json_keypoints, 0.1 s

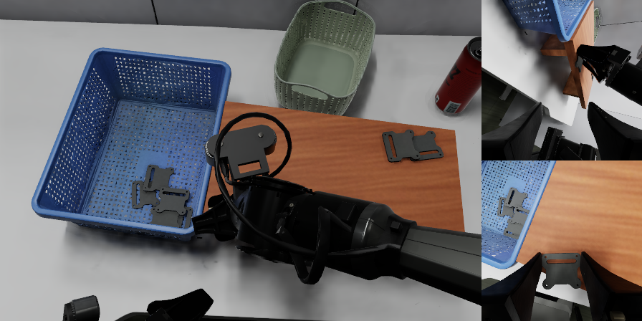R 235 15 132, 43 14 -89, 30 -95 0, 49. L 93 69 146, 67 -60 -44, 33 -29 90, 57. Camera -2 11 691, 48 2 -88, 5 -100 0
{"right": {"points": [183.9, -1.0, 239.0, 224.7, 48.3, 131.8, 245.3, -17.8, 131.6]}, "left": {"points": [12.7, 141.5, 198.5, 105.3, 57.8, 180.5, 79.7, 80.3, 110.9]}}

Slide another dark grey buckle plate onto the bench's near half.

{"right": {"points": [182.3, 2.3, 243.0, 225.0, 48.0, 135.8, 243.5, -13.3, 136.1]}, "left": {"points": [12.7, 141.5, 198.4, 105.5, 57.8, 180.7, 79.6, 80.5, 110.6]}}
